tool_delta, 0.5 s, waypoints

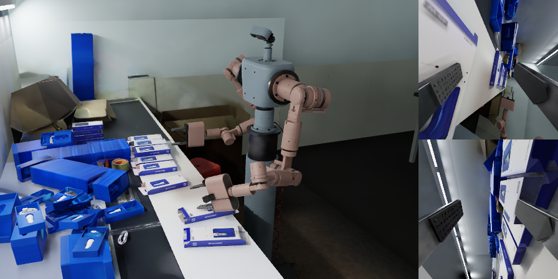R -211 761 2128, -95 -1 -31, -1 100 0, 81. L -52 795 1456, -76 41 51, -33 -91 23, 82. Camera 874, 0 34 94, 100 0 0

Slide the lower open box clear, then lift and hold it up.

R500500500500500500501 L492495493501499500501
